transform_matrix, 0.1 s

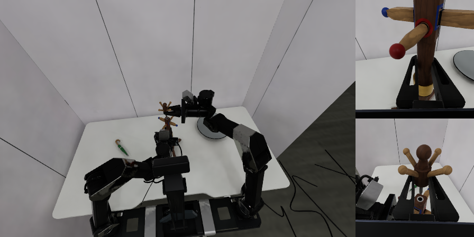R 344 4 338, 13 99 1, 99 -13 0, 22. L 341 8 207, 99 -17 -1, -17 -99 2, 21. Camera -122 -13 809, 66 -4 -75, -10 -99 -3
right matrix: -0.001 0.992 0.127 0.344 -0.006 -0.127 0.992 0.004 1.000 0.001 0.006 0.338; gripper: 0.022
left matrix: 0.014 -0.168 0.986 0.341 0.017 -0.986 -0.168 0.008 1.000 0.019 -0.011 0.207; gripper: 0.021

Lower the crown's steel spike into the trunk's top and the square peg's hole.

right matrix: 0.001 0.992 0.128 0.344 -0.004 -0.128 0.992 0.003 1.000 -0.002 0.004 0.330; gripper: 0.000
left matrix: 0.021 -0.171 0.985 0.340 0.009 -0.985 -0.171 0.008 1.000 0.013 -0.019 0.205; gripper: 0.000
